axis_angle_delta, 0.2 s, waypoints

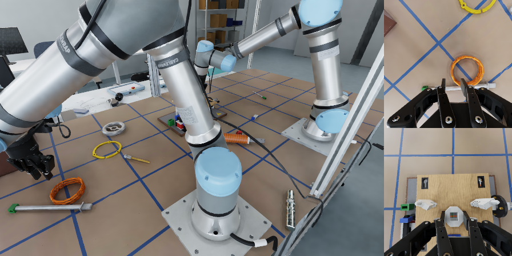R 550 1 129, 26 0 -97, 2 -100 0, 41. L 441 760 101, 4 -4 -100, -66 -75 0, 38. Camera -235 641 579, 66 -52 -54, -63 -78 -1

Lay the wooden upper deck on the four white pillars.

right position: 0.0 -0.1 -1.0; rotation: 0.02 0.93 0.35 0.3; gripper: 0.0
left gripper: 3.8
